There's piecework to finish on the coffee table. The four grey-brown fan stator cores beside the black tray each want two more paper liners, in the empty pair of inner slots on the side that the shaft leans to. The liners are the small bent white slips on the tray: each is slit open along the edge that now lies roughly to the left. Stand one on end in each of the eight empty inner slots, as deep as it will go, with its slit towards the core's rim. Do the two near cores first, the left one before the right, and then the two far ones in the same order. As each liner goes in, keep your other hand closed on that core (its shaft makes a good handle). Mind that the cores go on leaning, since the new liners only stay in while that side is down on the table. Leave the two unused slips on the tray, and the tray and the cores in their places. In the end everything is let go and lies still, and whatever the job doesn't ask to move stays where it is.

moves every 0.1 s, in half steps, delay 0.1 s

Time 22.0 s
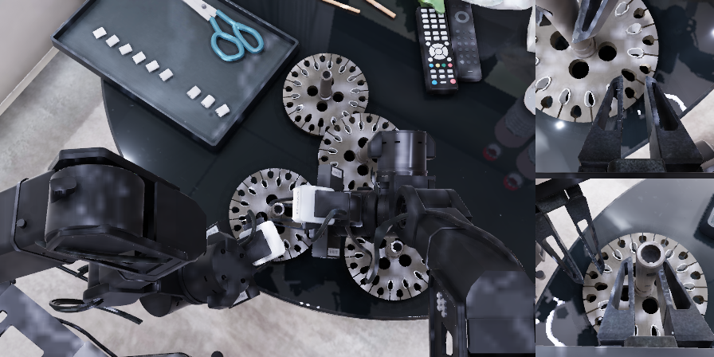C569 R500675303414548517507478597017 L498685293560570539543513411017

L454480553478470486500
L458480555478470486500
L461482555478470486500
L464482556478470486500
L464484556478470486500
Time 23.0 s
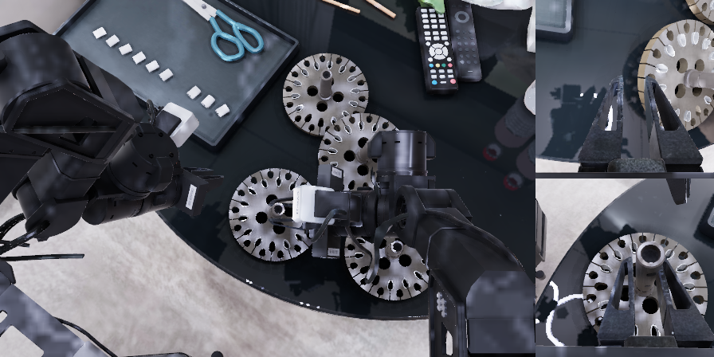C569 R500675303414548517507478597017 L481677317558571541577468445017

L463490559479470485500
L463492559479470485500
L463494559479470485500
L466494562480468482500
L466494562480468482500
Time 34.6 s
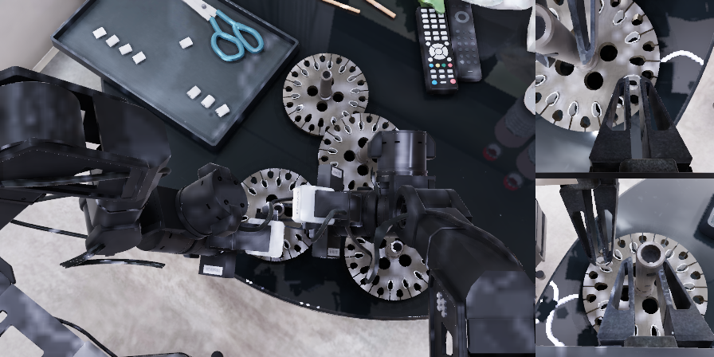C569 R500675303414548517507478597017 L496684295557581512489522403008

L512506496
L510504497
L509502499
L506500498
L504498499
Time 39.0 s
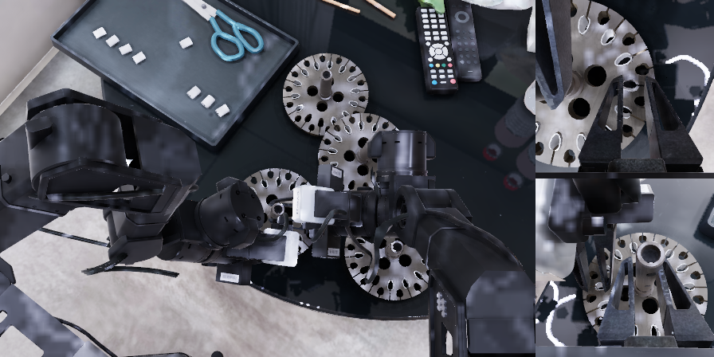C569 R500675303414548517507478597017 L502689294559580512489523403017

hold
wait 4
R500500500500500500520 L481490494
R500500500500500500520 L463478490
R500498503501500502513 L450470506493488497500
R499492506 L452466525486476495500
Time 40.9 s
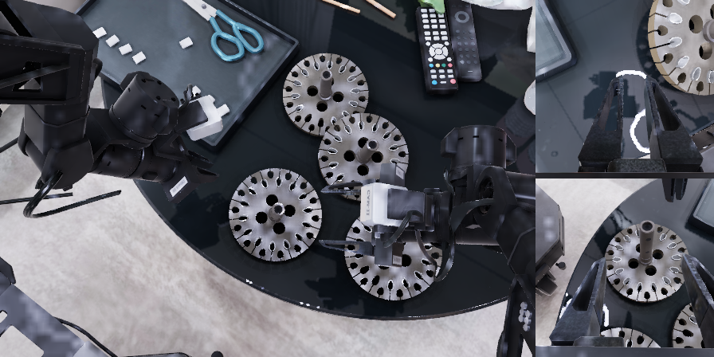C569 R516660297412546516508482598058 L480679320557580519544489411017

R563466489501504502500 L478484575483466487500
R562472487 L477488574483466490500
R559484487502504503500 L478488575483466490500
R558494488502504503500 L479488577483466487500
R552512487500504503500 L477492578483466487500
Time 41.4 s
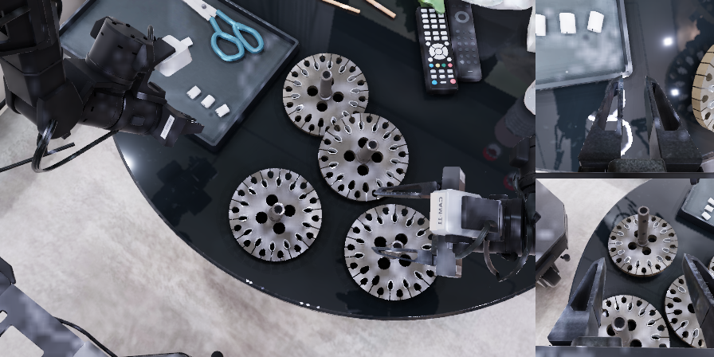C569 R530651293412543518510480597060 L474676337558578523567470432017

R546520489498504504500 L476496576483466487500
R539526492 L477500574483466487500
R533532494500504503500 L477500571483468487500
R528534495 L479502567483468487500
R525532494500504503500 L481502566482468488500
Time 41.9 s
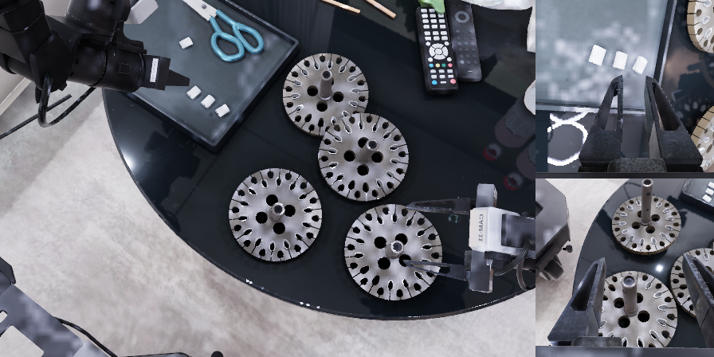C569 R541656290411541520513481597060 L467675356559576528580451464017

R521530495 L482502560482470488500
R519526496501504504500 L482500560483468487500
R518520497 L484500556485468486500
R516520495500502503500 L485502551484470485500
R513516498501502504500 L487504547482470486500
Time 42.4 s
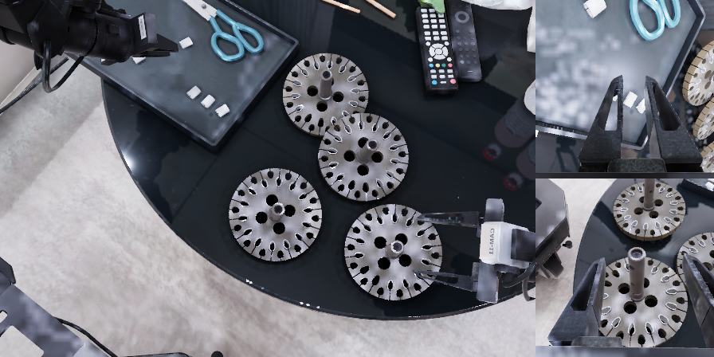C569 R545663288410539521515482597060 L463676369559574533579439497017

R512514499501504504500 L487504547482470486500
R512512499 L490506541482470486500
R510508500500504503500 L493508537482470486500
R506504501 L502514526489480491500
R506504501 L507518517496490495500
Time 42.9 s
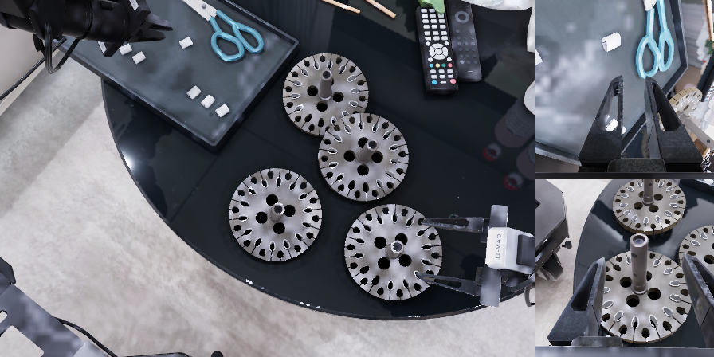C569 R547665288410537523518483597060 L460678378558573536568432527017

R504500502 L507514510
R504498502 L504506505472466481500
R504498502 L504498502444432464500
L504496502439422460500
L504496502439424460500
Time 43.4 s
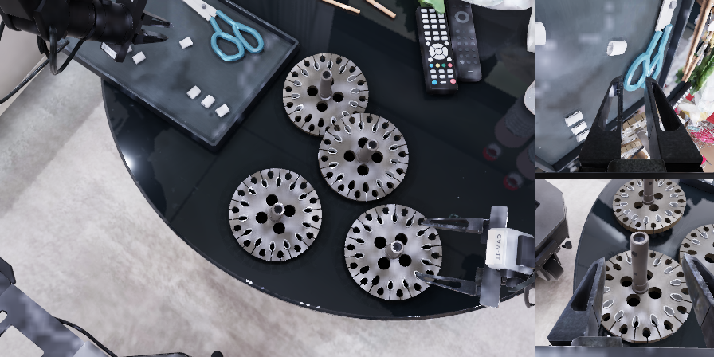C569 R547666288410536523518483597060 L460681380558572537544434560017

L504498502438424458500
L504498502436424460500
L503498500437424461500
L503498500437422461500
L505504504466456477500
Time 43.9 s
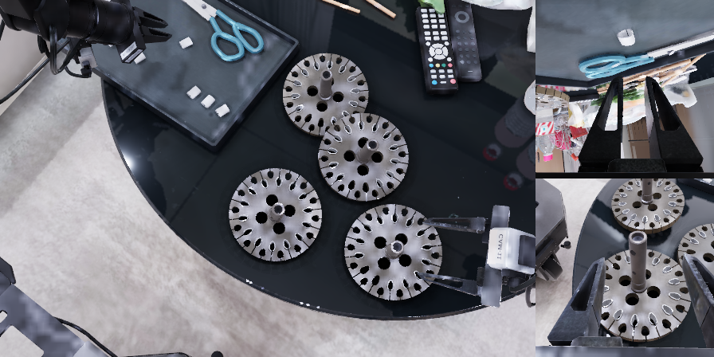C569 R547665288410536524518483597060 L460681380558572537457489590017

L508510504494492495500
L507510503
L507508503
L509506506
L511508505
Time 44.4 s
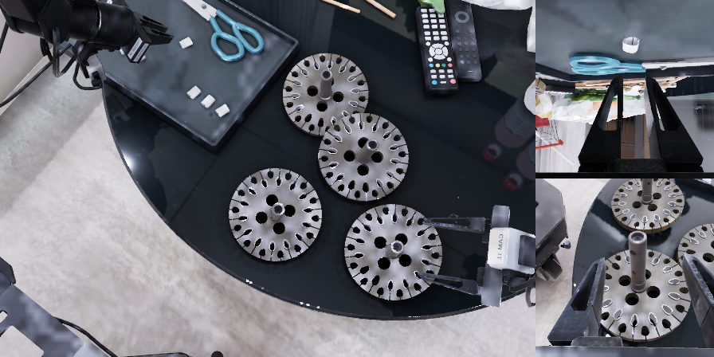C569 R547665288410536524518483597060 L460683381558573536446501584017

L510508503
L508506504
L506504505
L505500504
L505498504
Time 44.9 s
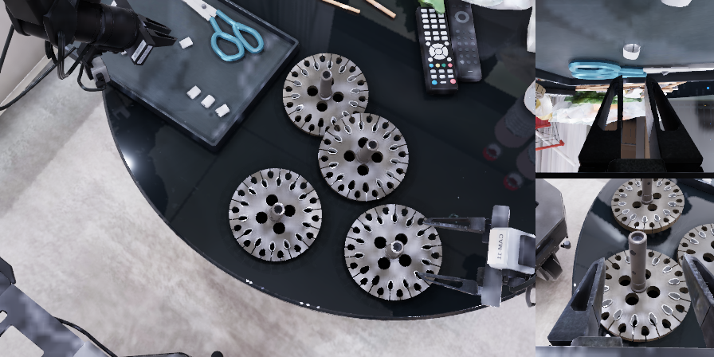C569 R547665288410536524518483597060 L461685381558573536447501585017

L504498502
L504498502
L504498502
L504498502
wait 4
R491514501500500500476
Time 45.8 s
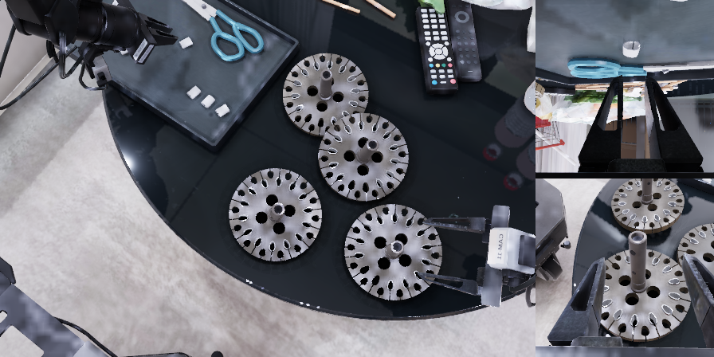C569 R547665288410536524518483597060 L462685381559572537447500585017

R484526505500500500476
R478528501498500501487 L507518503
R475524503 L513534508
R475520503 L514540505
R478516504 L509532506
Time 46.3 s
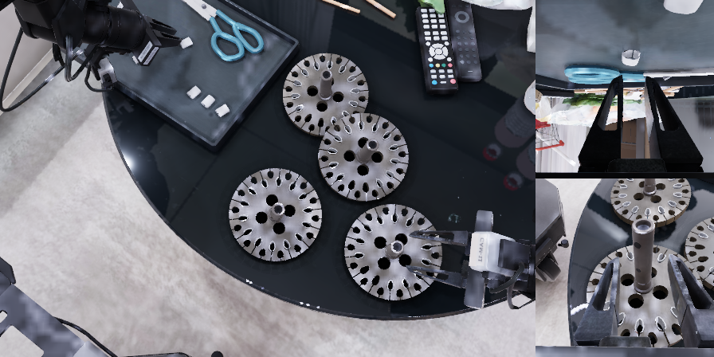C569 R545672289410536524520484597037 L463687382559572537447500585017

R480512502 L507518507
R482510503 L504524499
R485506503 L503526493
R485506503 L500528490
R488504501 L499530488
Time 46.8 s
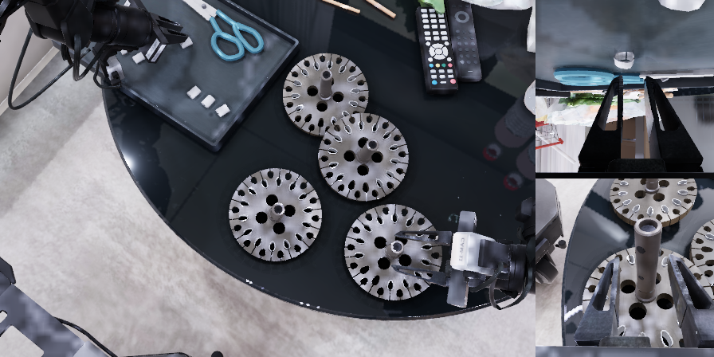C569 R541676290410536524519483597037 L465689385559570539446499584017

R490502500 L499528488
R493498500500498500472 L498528487495500504489
R496496501502498499472 L497528485495500504489
R497496502502500499484 L497528485494500502495
R496498501500500500493 L495528484494502502500
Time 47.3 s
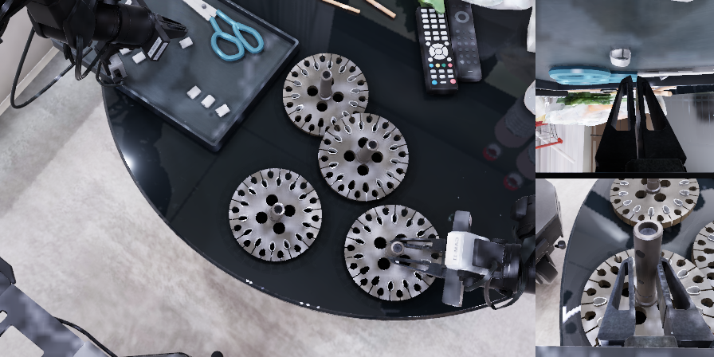C569 R540676290410536524519484597017 L466689386559570540446498584004

R496498501500498500493 L495528484494502502500
R497498500500498500493 L495528484492500503500
L495518484492500503500
L495504484494502502500
L497494485
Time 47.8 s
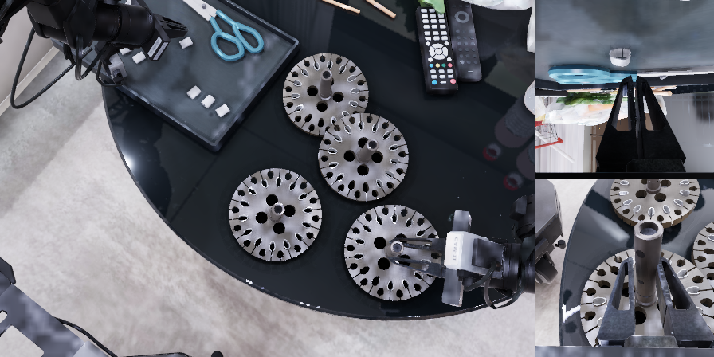C569 R540676290410537524519483597017 L466689386559570540446498584003

L496486488
L499480496
L500478500
L499482498
L498484497
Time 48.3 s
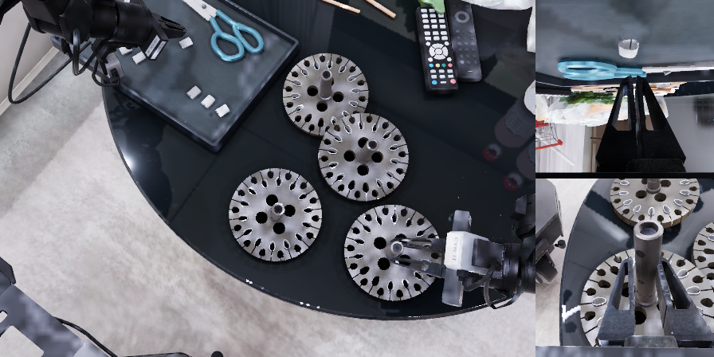C569 R540676290410537524519483597017 L465686385559572538446499584003

L498484497
L498486497
L499492498
hold
hold
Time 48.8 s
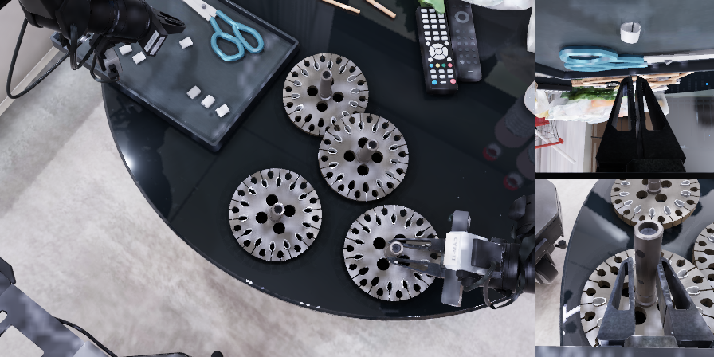C569 R539676290410537524519483597017 L466683384559572538446499584003

hold
L490494493500500500515
L481488487500500500515
L478486486500500500509
L479486491
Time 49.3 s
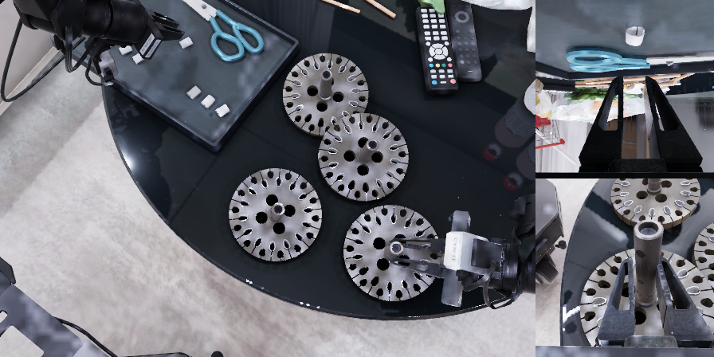C569 R539676290410537524519483597017 L464682382559572537447500585017

L485490493
L492498496
L497504500
L501510502
L502514503
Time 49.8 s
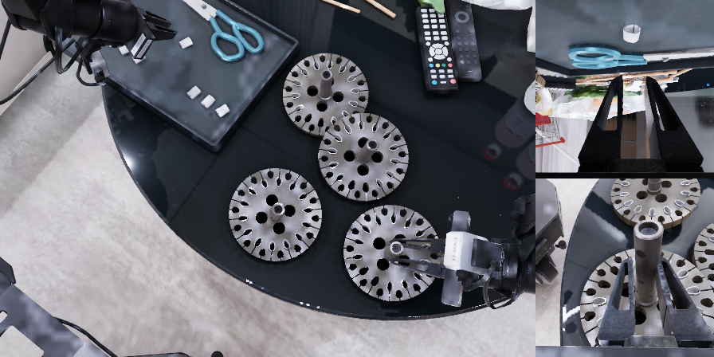C569 R539676290410537524519483597017 L462681381559572537447500585017

L501512502
L501510502
L502508503
L502508503
L502508503
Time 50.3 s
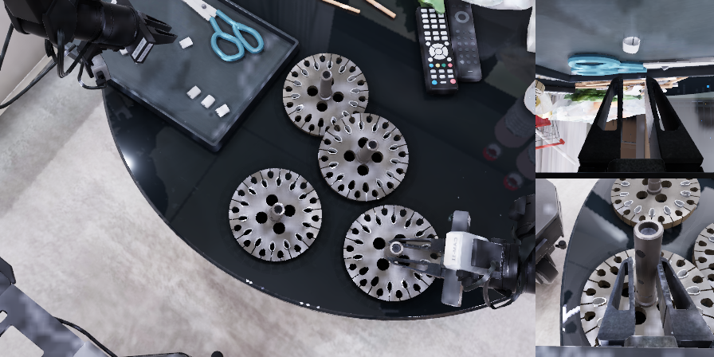C569 R539676290410537524519483597017 L461683381559572537447500585017

L502504503
hold
hold
hold
L505518504
L511534505500498500500
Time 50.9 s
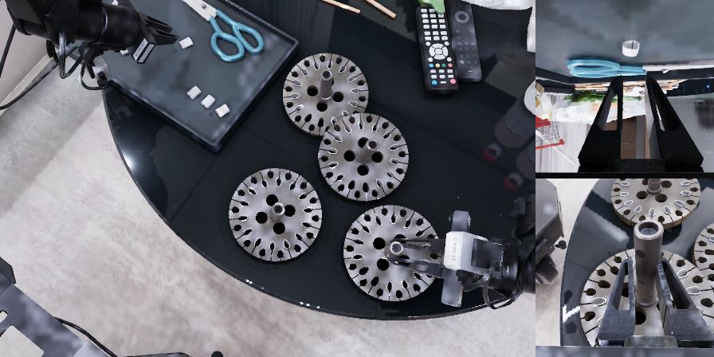C569 R539676290410537524519483597017 L462685382559572537447500585017

L512540503
L510532503
L507518507
L504524499
L503526493
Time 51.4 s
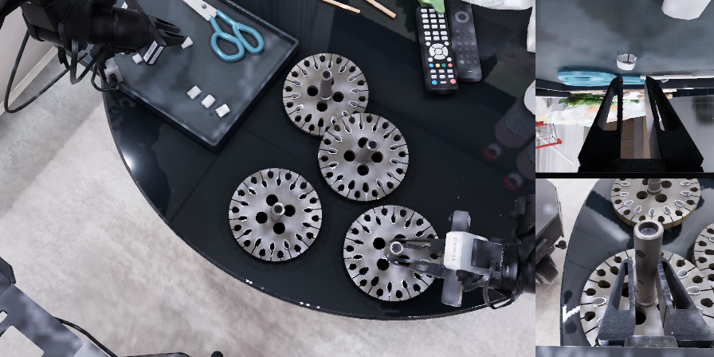C569 R539676290410537524519483597017 L464689384559571539446499584017

L500528490
L499528488
L499528488
L498530487495500504489
L498530487495500504489
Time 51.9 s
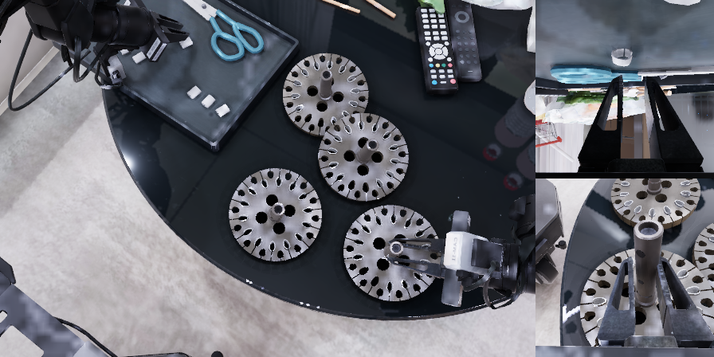C569 R539676290410537524519483597017 L465688386559570540445498584014

L497530485492502503495
L495530484492502503500
L497528485494502502500
L497528485494502502500
L495516484494502502500
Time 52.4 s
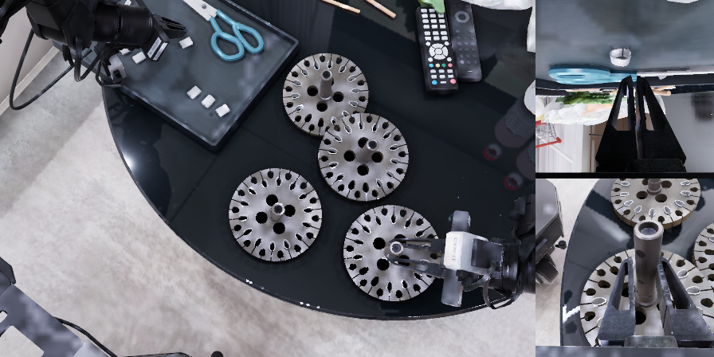C569 R539676290410537524519483597017 L465688386559570541445498584004

L495504484494502502500
L495480486495500504500
L496454488
L500456497
L501474504
hold
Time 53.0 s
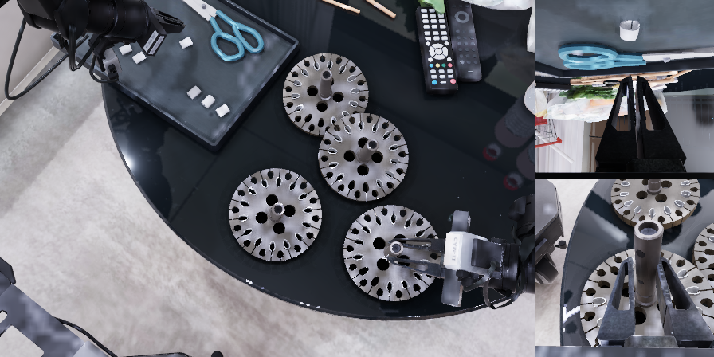C569 R539676290410537524519483597017 L465682384558571539446499584004

L496506495
L498504497
hold
hold
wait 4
L492494496499500498515
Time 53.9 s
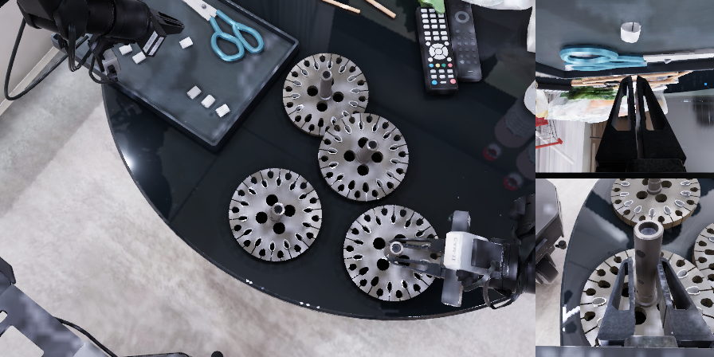C569 R539676290410537524519483597017 L465683384558572538446499584004

L483488490499500498515
L479484488500500500509
L480480492
L489486495
L494496499
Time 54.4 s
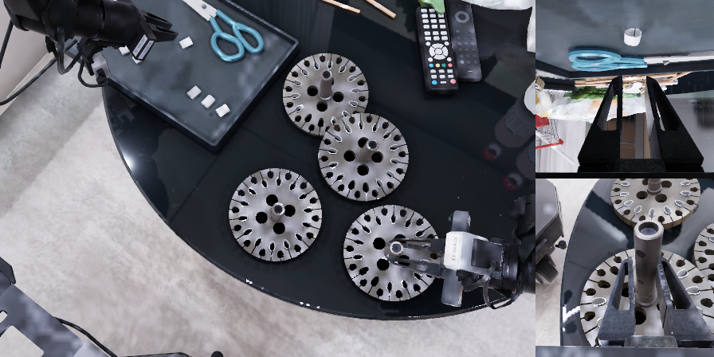C569 R539676290410537524519483597017 L462682381558572537446500584017

L498502501
L501506502
L504510502
L504510502
L502508503
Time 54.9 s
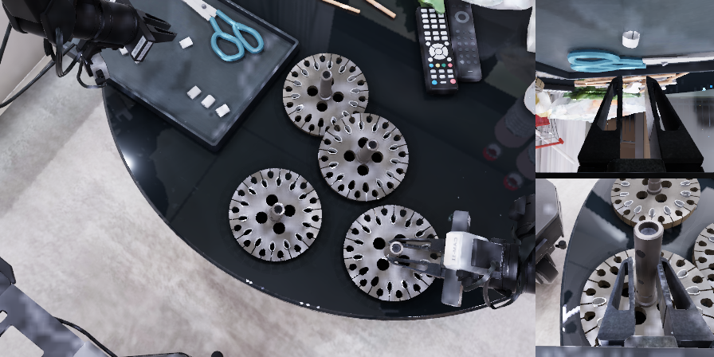C569 R539676290410537524519483597017 L461682381558572538446499584017

L504506505
L504506505
L504504505
L505500504
L505498504
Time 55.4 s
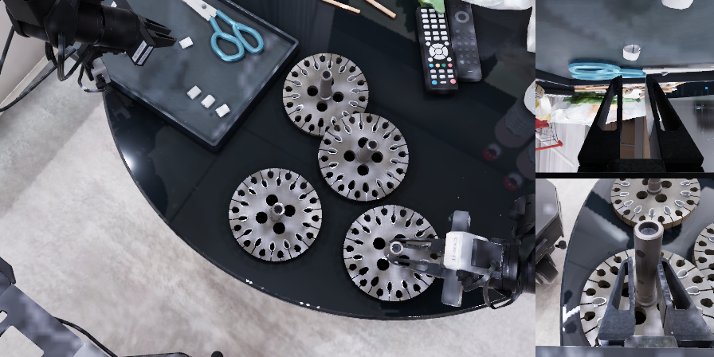C569 R539676290410537524519483597017 L461685381558573537446500584017

L504498502
L502498503
L502498503
L502498503
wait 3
L506516505
L513534511500502500500
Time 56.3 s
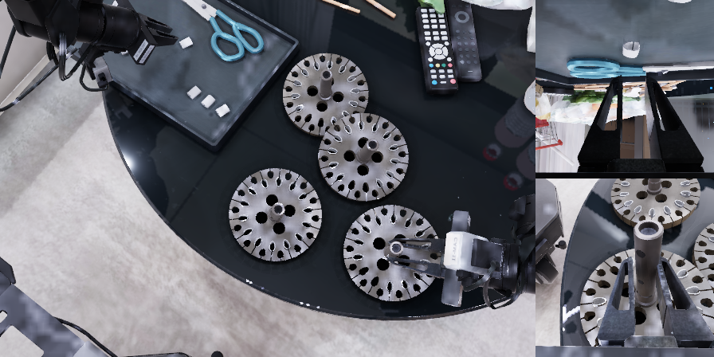C569 R539676290410537524519483597017 L462685382558572538446500584017

L515538507
L511532505
L508520504
L503524498
L501526492
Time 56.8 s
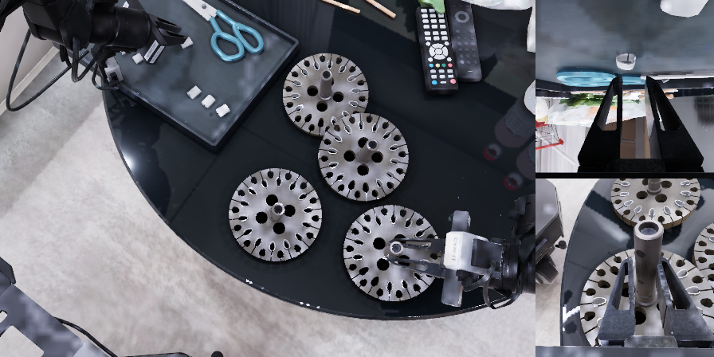C569 R539676290410537524519483597017 L465689385559571539446499584017

L500528490
L500528490
L499530488494502502500
L498528487494502502489
L497528485495502504489
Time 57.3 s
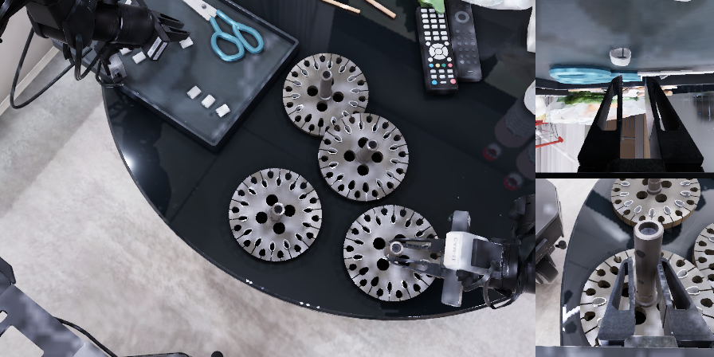C569 R539676290410537524519483597017 L466688386560570540446498584015

L495528486495500504495
L497528485494502502500
L495530484492502503500
L495530484492502503500
L497516485495502504500
L497504485495502504500
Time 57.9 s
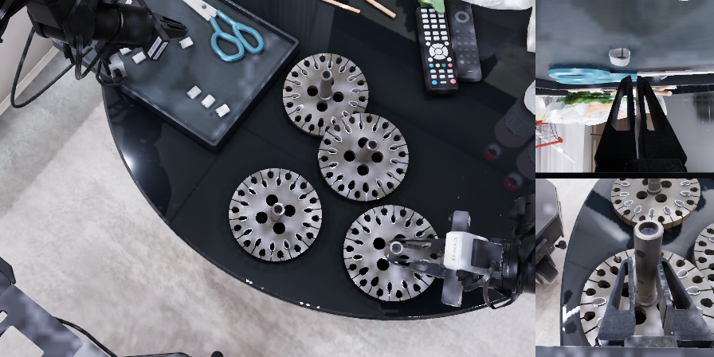C569 R539676290410537524519483597017 L466688386559570540446498584004

L497478485494502502500
L496452488
L499456498
L500476503
hold
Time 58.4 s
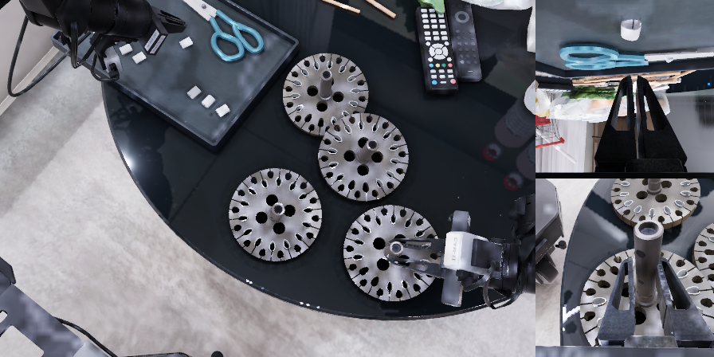C569 R539676290410537524519483597017 L466683385559571538447499585004

L496506495
L498502497
L498502497
hold
hold
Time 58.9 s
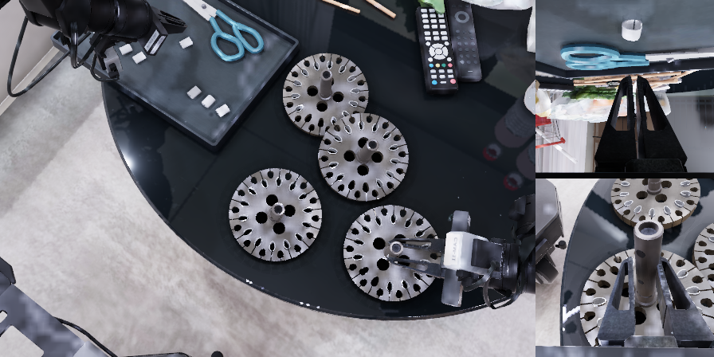C569 R539676290410537524519483597017 L466683384559572537447500585004

hold
hold
L483498493500498500514
L465494486500496500514
L454492481500496500508
L454488481503496500500
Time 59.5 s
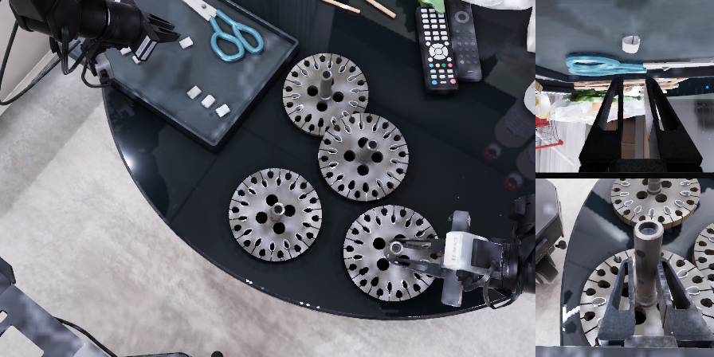C569 R539676290410537524519483597017 L461684382558572537446501584017

L456490483
L457494482500496500500
L459492485
L463492483500496500500
L465492486500494500500
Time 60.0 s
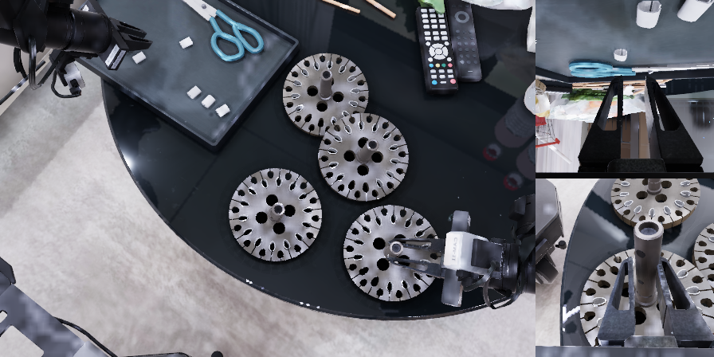C569 R539676290410537524519483597017 L451682377557572539444500583017

L468492486
L472494488502496499500
L474492492
L485496493
L489498498501498502500
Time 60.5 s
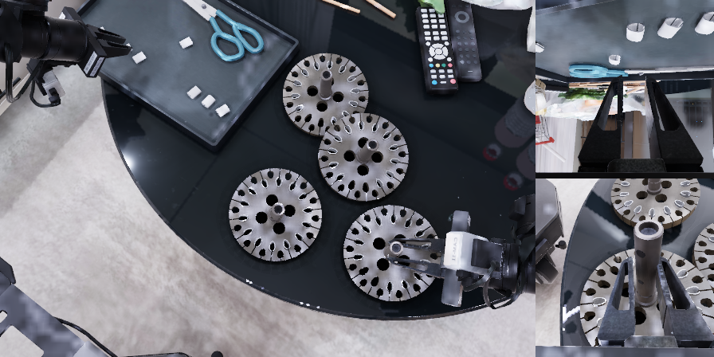C569 R539676290410537524519483597017 L444681374556572540441500581017

L492500499
L497506502
L502510506
L504508505
L504510502
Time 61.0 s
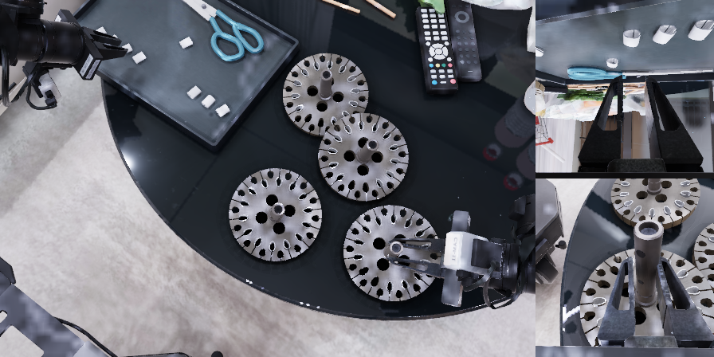C569 R539676290410537524519483597017 L442682374556572541441500581017

L505508506
L505510504
L505508504
L505502504
L504500505
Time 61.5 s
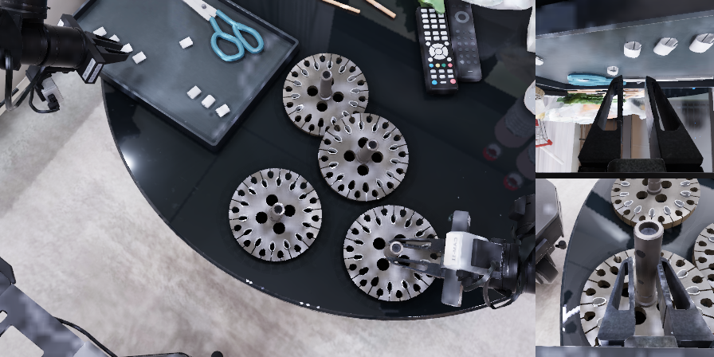C569 R539676290410537524519483597017 L442685373555573540441500581017

L504500505
L504500505
L504498505
L502498503
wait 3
L505516504
L507534507
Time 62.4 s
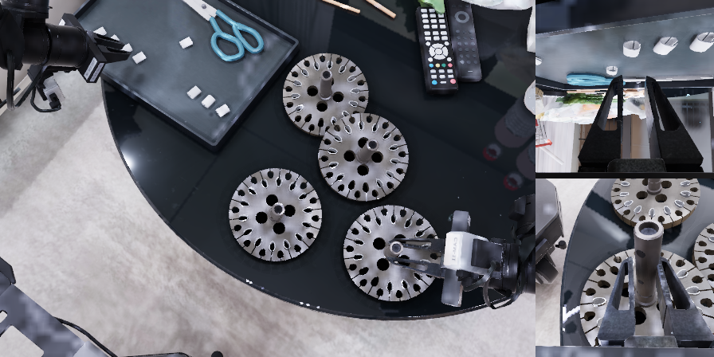C569 R539676290410537524519483597017 L443685374555572541440500580017

L509540506
L508534504
L508520504
L505514504
L504510502
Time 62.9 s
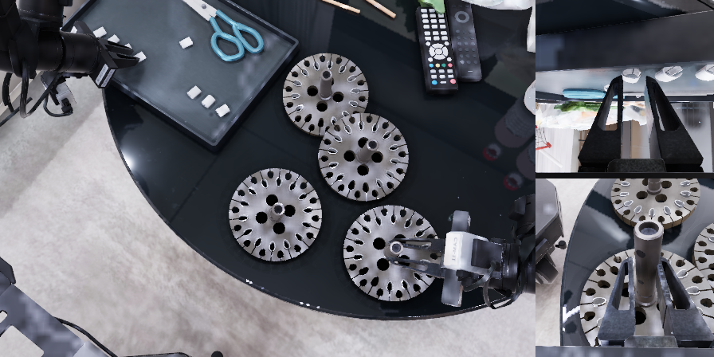C569 R539676290410537524519483597017 L445691376555572541441500580017

L501510502
L500506500
L500504500
L500504500500498500489
L500504500500498500489
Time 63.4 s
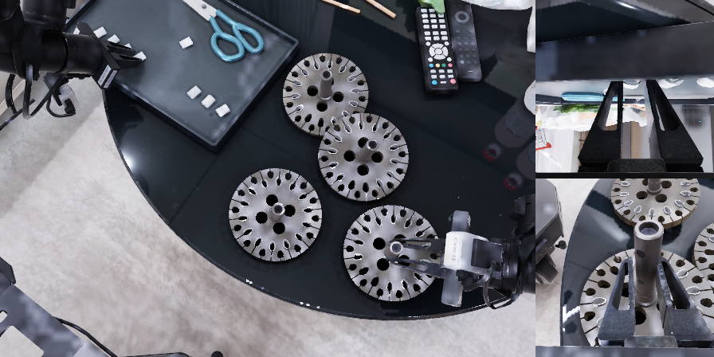C569 R539676290410537524519483597017 L445693376555572541441500580017

L500502497499500498495
L499502496
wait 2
L500490500
L500478500
L500454500
L502432503
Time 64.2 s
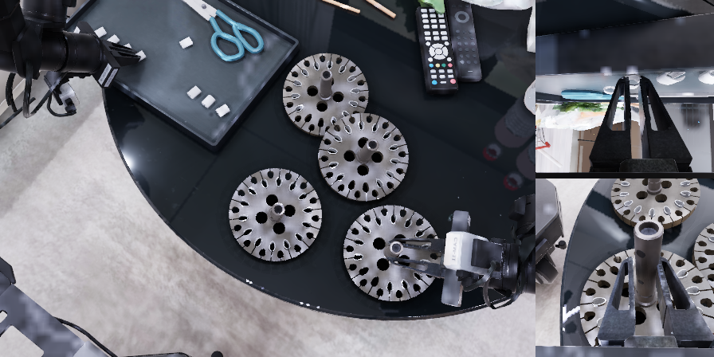C569 R539676290410537524519483597017 L446691376555572541440500580008

L501450504
L500478503
hold
L498502497
hold
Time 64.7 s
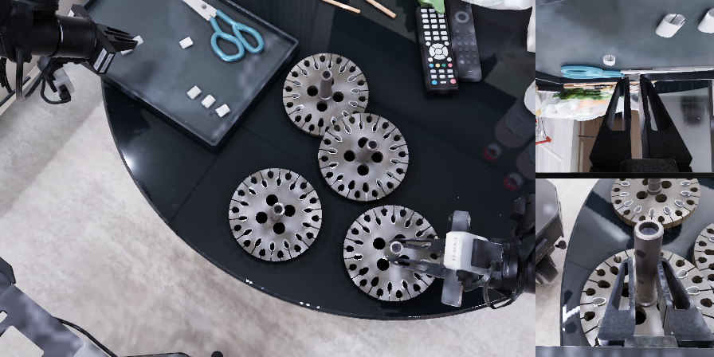C569 R539676290410537524519483597017 L446683377556571542440499580008

hold
L497500500527534520500
L500500500554568540500
L498500501560578545500
L500500500560578545500
L501498502560576545500
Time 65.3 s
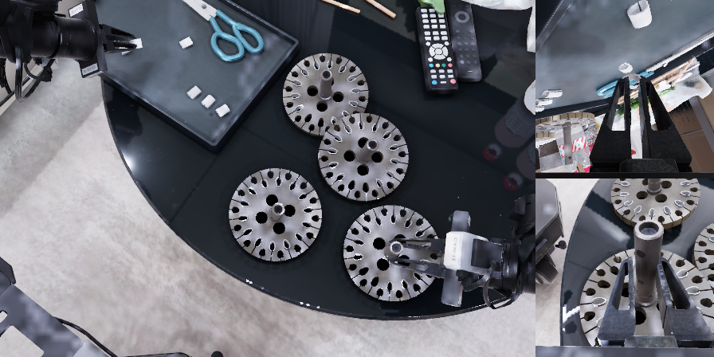C569 R539676290410537524519483597017 L446683377556572542481462591008

L501498502562576544500
L521494485541556530500
L541492465520536518500
L556488455515534514500
L559486455515534514500
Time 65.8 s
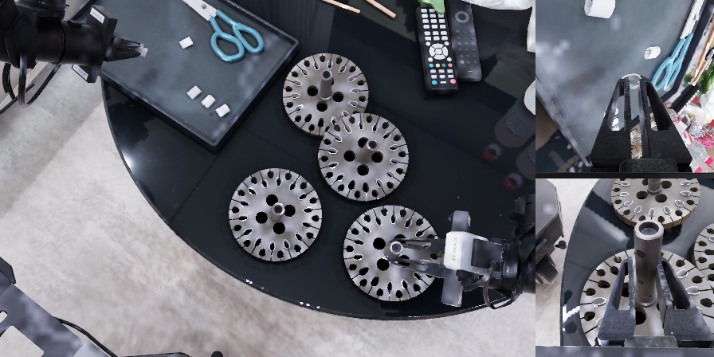C569 R539676290410537524519483597017 L450683372556573539546433558008

L554486456515534514500
L556486455515534511500
L554488456515534511500
L553490454515534511500
L554486456517534510500
